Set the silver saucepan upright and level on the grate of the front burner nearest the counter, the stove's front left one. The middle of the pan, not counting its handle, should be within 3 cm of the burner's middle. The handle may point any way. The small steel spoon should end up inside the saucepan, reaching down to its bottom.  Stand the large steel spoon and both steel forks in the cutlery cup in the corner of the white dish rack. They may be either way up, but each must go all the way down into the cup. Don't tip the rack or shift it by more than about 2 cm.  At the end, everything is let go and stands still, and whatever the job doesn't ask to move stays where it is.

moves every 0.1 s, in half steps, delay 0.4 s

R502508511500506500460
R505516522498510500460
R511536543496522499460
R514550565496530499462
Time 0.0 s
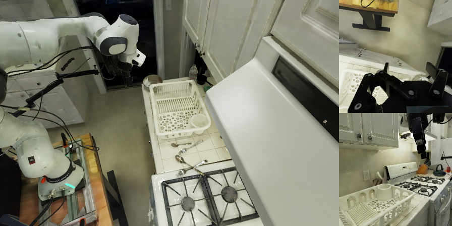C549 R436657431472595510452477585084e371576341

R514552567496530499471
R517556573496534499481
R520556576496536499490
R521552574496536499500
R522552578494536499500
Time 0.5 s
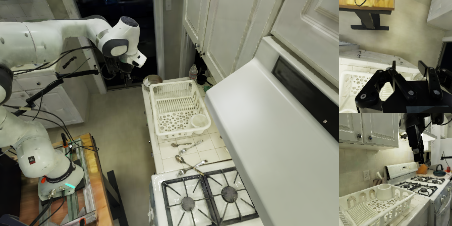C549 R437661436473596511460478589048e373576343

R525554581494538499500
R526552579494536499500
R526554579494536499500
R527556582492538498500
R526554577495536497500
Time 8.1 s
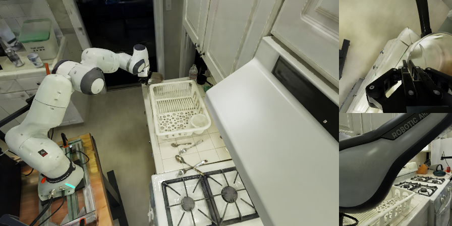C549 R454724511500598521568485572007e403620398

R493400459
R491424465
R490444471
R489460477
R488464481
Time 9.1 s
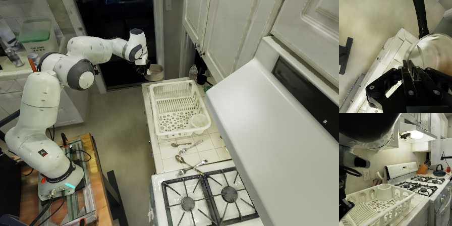C549 R454700506501598520567485572006e399607390

R499508506
R500506508
R500504508
R502502509
R502502509
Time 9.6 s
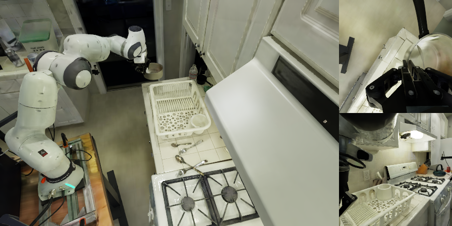C549 R453697504501598519567485572006e398605389

R504502509
R504502509
R505502507
R505502507
R505502507
R505500507
R503500505
R501500504
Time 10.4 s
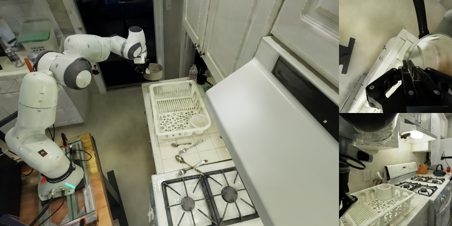C549 R453697504500598519568486572006e399605389

hold
hold
hold
hold
R505496477
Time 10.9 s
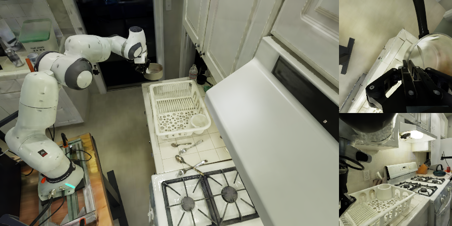C549 R453698505500598520568485572006e399605389

R510492453
R516490426
R518488400500498500493
R516484383
R504482397
R499484393500496500493
R497488393
R501492384498496500493
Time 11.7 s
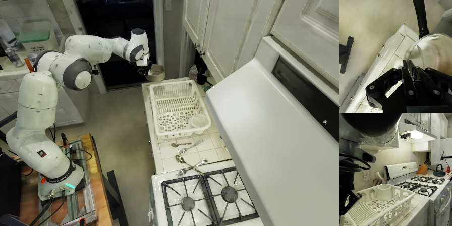C549 R458698499500598521567484573006e400603386

R499492402
R502492398498498500493
R502490396500496500493
R507492387
R503490402
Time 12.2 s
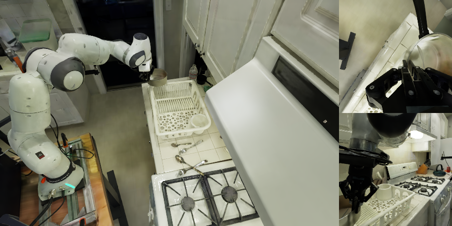C549 R462697484500598521565484574006e399595377

R504490398498498500493
R502490396
R506490389500496500493
R503490404
R504490400
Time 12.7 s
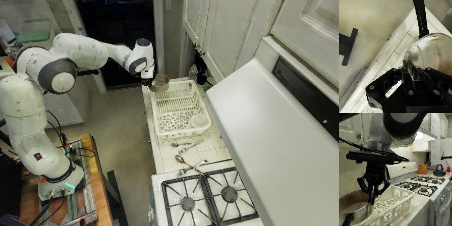C549 R466697470499598521564485575006e397590370

R504490398500498498493
R506492391500496498493
R502492408
R503490404
R503490402500498500493
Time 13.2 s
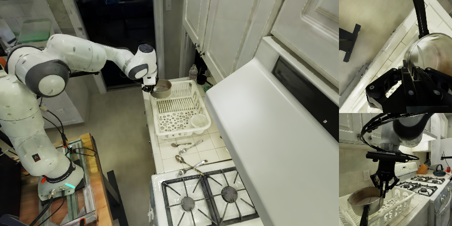C549 R470697456498598521562485577006e396586363

R505490393
R500490408
R500490406500498500493
R499490403500496500493
R502490396
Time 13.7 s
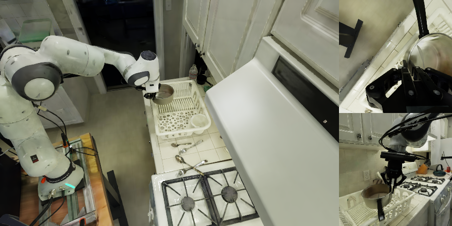C549 R474697441498598521560485578006e394584357

R499490412
R498490407500498500493
R498490405500496502493
R498490397
R495490413
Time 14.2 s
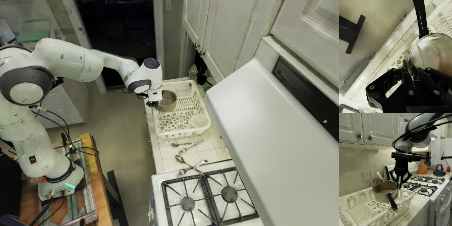C549 R479697426498598521559484579006e392582352

R493490410500498502493
R492488408499496504493
R493488400499496504493
R490488416
R489488412501496506493
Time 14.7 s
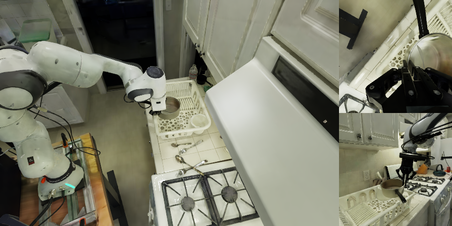C549 R484698412499598521557484580006e391580348

R489488410501496506493
R491488402501496506493
R487488417501496506493
R487488417501496506493
R488488415501496506493
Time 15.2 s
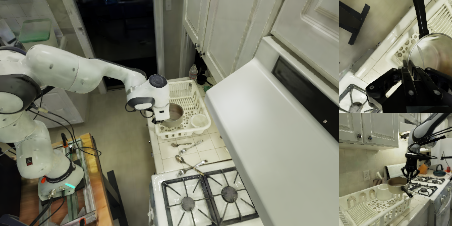C549 R488698398499598520555483582006e390580345

R490490406501496506493
R487490421501496506493
R487490419501496506493
R489490418503496507493
R494490408503496507493
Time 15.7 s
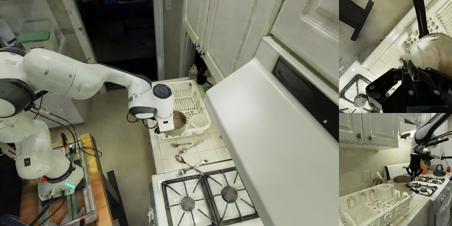C549 R492698383499598520553484583006e390579342

R492490426503498507493
R494496425503498507493
R498504426501496506493
R502510416501496506493
R501510431500496508493
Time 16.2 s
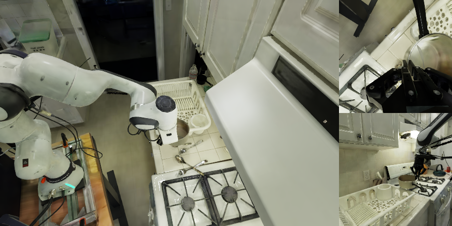C549 R495698368499598520551484584006e391579339

R504516427502496509493
R508518426502496509493
R512522417502496509493
R507518432500498508493
R507518430500498508493
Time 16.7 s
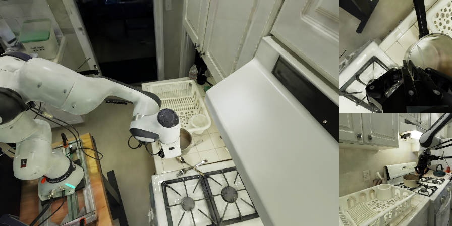C549 R498700354499598519550484585006e393580338

R508518428502496509493
R512520419503496507493
R507516432503496507493
R508518428503496507493
R508518428502496509493
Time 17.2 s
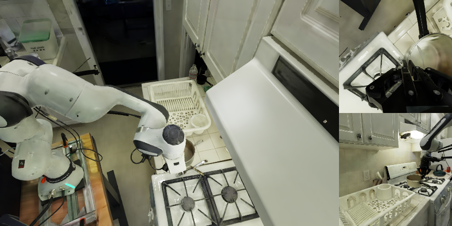C549 R501704340498598519548484586006e398582337

R512520419502496509493
R506514434502498509493
R509516430502498509493
R510518426503496507493
R514520419503496507493
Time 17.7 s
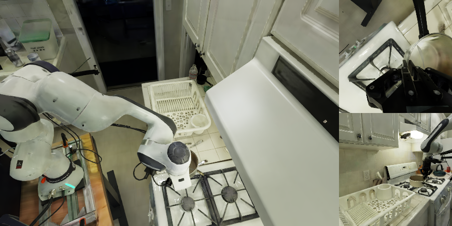C549 R505708327498598519546484587006e405585336

R506516434503498507493
R507518430504498509493
R510518428504496509493
R514520419505496507493
R511514433503496507493
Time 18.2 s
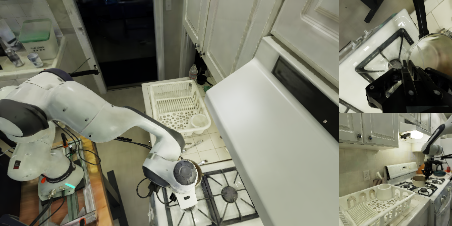C549 R509712313498598518544485588006e412589333

R508520436503498507493
R506522444503498507493
R505524450505498507493
R501520459505498507493
R498522473505498507493
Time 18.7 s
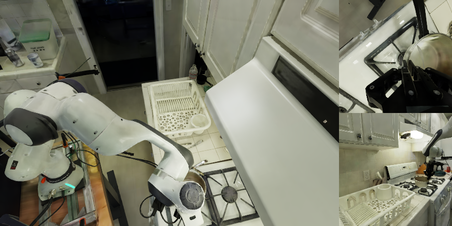C549 R513717299497598518543485589006e419595330

R493520484503500507493
R491514494505500507493
R490512500505500507493
R490512500503500507493
R488508499503500507493
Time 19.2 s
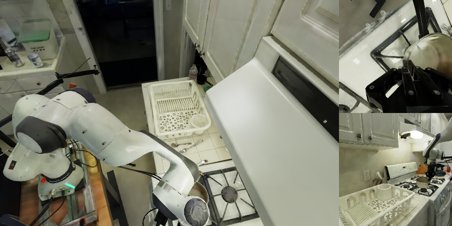C549 R515722291497598518542485590006e424600327

R487512501503500507493
R485516501503502507493
R485522501503502507493
R485524501503502507493
R485522501503500507493
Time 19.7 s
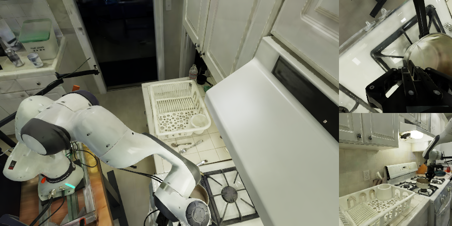C549 R516724290496598518541485590006e426601327

R485520501503500505493
R485516501
R485514501
R485512501
R485512501
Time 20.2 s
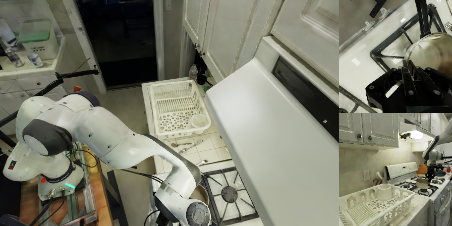C549 R516726290496598519542485590006e426602327

R485512501
R487510501
R487508501
R487508501
R487508501501500506523
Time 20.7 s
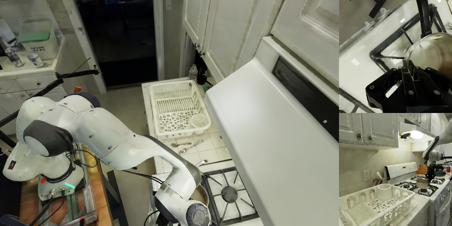C549 R516727290496598519542484589006e427603326

R487508501501500506523
R487508501501500504523
R495500497500500502514
R500490498498500500505
R502484498
R502484498
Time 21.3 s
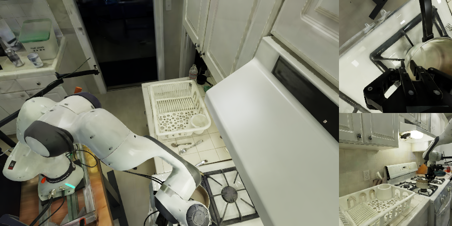C549 R514728291494598520542484589020e427603326

R500486498
R498488500
R498492500
R496496501
R494500501
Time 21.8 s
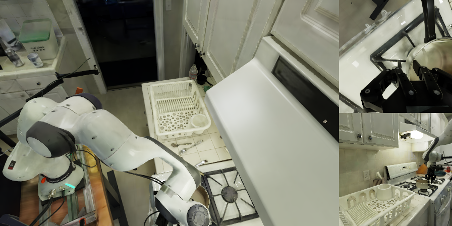C549 R514729290494598520542485589030e428604326

R494490499
R495478497
R498450498
R503424497
R511422525497502497500
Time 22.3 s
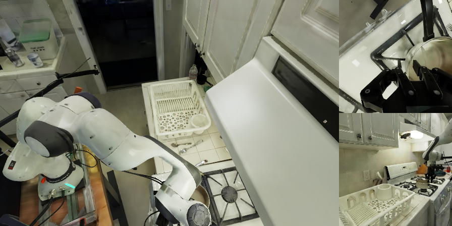C549 R515727290494598519541485590030e427603326

R519430553495502495500
R518454559493502496500
R514478577493502496500
R511492582491504496500
R514496587489504494500
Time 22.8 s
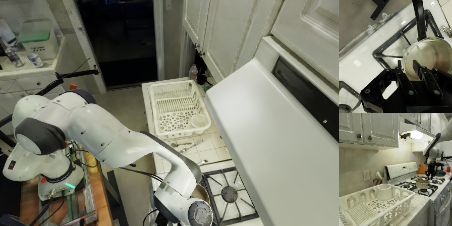C549 R515718290495598519542485589030e424599327

R513500562490504492500
R514498565490504490500
R516496567490504490500
R520492578488504489500
R517494561490502490500
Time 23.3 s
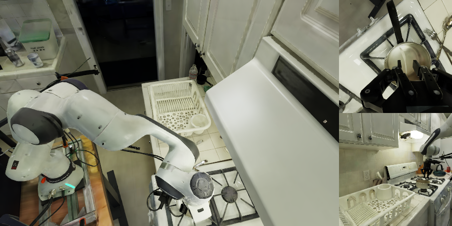C549 R518712306496599516543488590030e420595332

R518494567490502490500
R519494570490504490500
R522492578488504487500
R519496564492504490500
R516504569492504488500
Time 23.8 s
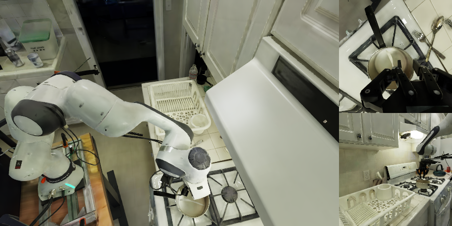C549 R521711319499599510544491590030e417593338

R513514570490504488500
R513518572490504488500
R508536577488502487500
R504552575488502487500
R499566569488504487500
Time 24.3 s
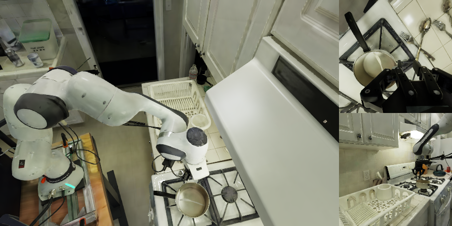C549 R523710332503600505545494589030e415592342

R499574559490504490500
R503572550490504490500
R508562539492502490500
R510552531492502490500
R511542523493502492500
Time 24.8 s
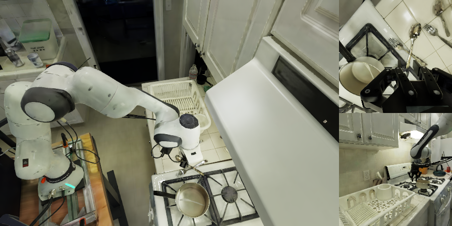C549 R522716346507600499546497589030e414592348

R512536519495500493500
R513530515495500493500
R513528513495500493500
R512526513495500493500
R512526513495500493500
